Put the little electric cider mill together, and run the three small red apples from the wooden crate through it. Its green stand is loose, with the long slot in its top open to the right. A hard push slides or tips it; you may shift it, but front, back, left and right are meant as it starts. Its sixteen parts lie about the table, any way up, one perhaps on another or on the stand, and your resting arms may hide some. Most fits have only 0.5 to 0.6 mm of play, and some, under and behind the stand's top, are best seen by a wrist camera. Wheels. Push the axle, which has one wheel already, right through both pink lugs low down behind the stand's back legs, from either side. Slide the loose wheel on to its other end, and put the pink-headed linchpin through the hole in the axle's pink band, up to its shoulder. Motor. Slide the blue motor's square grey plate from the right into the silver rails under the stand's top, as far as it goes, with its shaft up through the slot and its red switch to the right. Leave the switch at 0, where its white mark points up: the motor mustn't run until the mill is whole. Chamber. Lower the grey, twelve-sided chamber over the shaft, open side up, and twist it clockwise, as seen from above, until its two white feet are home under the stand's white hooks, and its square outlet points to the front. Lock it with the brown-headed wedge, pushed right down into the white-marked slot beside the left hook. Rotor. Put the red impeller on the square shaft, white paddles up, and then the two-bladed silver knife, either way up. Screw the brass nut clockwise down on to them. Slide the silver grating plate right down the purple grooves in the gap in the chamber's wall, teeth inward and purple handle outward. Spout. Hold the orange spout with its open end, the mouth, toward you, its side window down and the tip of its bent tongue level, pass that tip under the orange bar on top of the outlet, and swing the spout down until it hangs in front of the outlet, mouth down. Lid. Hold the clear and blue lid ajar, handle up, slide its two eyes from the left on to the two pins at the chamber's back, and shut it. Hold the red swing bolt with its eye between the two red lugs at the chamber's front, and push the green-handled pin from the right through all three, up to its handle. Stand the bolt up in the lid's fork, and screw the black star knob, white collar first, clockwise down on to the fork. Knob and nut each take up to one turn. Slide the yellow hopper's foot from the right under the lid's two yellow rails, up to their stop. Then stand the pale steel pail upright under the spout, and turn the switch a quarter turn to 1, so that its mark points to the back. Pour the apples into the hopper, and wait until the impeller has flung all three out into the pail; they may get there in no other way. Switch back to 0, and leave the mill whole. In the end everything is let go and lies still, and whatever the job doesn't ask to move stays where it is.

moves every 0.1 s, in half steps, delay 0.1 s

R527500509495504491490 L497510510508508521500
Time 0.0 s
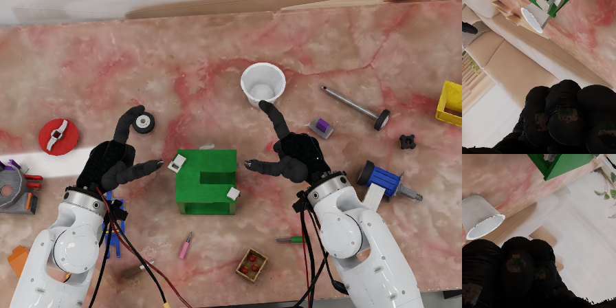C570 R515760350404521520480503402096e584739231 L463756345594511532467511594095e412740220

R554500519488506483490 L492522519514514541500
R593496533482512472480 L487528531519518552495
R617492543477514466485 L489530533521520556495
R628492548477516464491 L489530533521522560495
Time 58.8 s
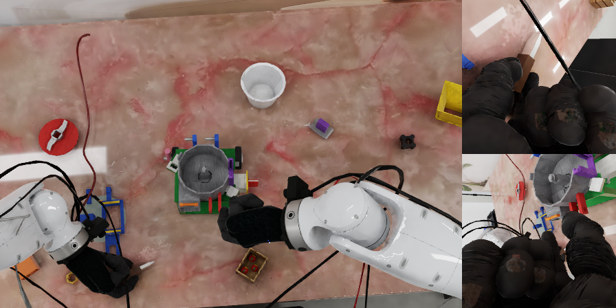C570 R503746313484585550595499532023e615701261 L449803293546586521542500409012e391703267

L498502498500502502494
L498502498498502500494
L498502498500500500494
L498476500
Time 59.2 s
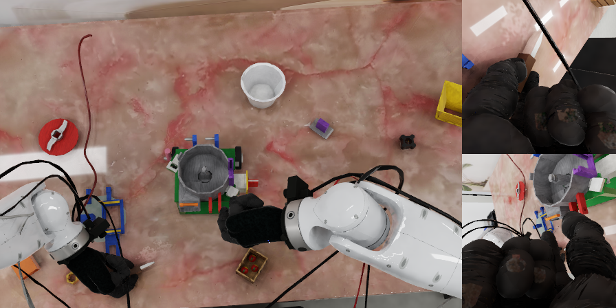C570 R503746313484585550595499532023e615701261 L449803293546586521542500409009e391702268

L498448498
L500438502
L500444504
L500468504e494472503
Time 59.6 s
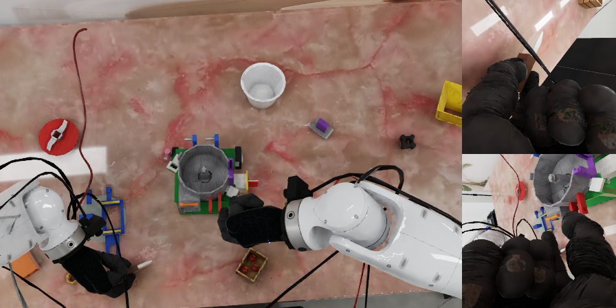C570 R503746313484585550595499532023e615701261 L448795292545587521542500409009e388697266

L500488502e501484508
hold
hold
hold
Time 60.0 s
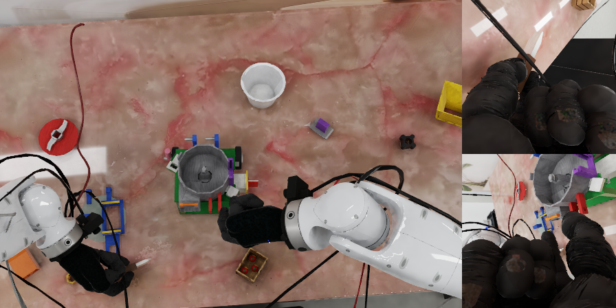C570 R503746313484585550595499532023e615701261 L448792293545586522543500409009e387694266

hold
L507476511496484498494
L510452519492466495494
L509430531490450495494
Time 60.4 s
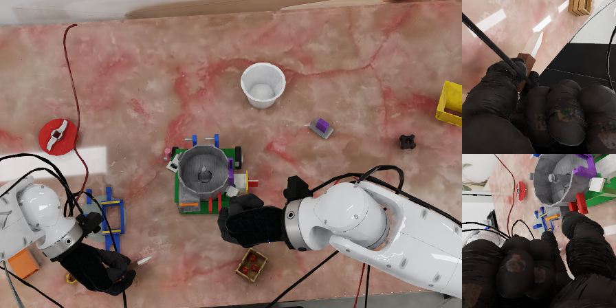C570 R503746313484585550595499532023e615701261 L450789294545586523549498413009e385693264

L513416537488440495494
L515410537487438493494
L515408536487438493494
L513422531488444495494
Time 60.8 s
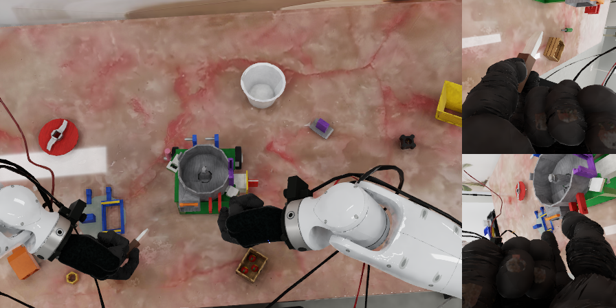C570 R503746313484585550595499532023e615701261 L453774301536588532581488442009e378687253

L511434529490450495494
L513458531484448495494
L517476534478444494494
L519492534473444491494
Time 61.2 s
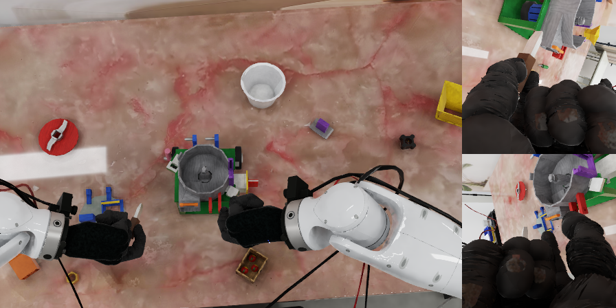C570 R503746313484585550595499532023e615701261 L455762308526590535596480480009e373683244

L519500532469446491494
L517502534465448491494
L521500534463452489494
L523502538461454486494
